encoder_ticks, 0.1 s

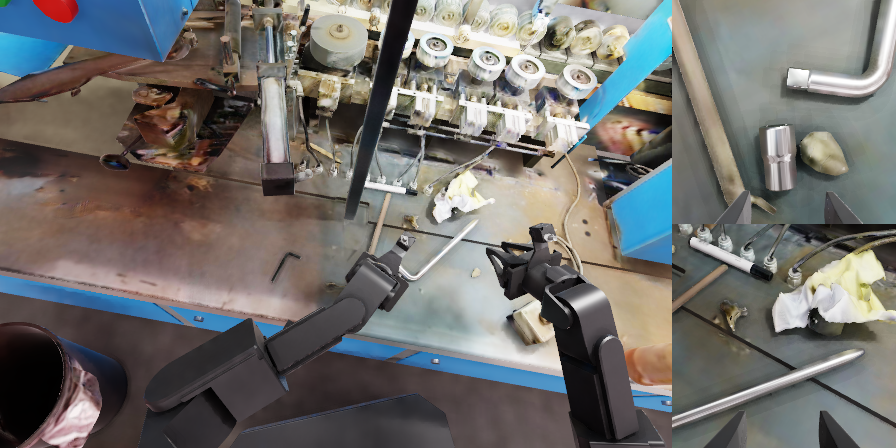R joints 0 31 -9 -117 -35 3 63, 419 -321 162, 81 13 -57, 19 -98 4, 32. L joints 44 -5 -71 88 41 22 -70, 428 -111 64, 31 -36 -88, -75 -66 1, 33. Camera 230 88 766, 42 -16 -89, -18 -98 9
2046,2405,1948,716,1655,2086,2760,32,2554,1989,1242,3046,2513,2296,1251,33

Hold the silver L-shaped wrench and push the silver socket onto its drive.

2052,2389,1945,712,1643,2075,2766,32,2563,1986,1228,3043,2525,2303,1259,34
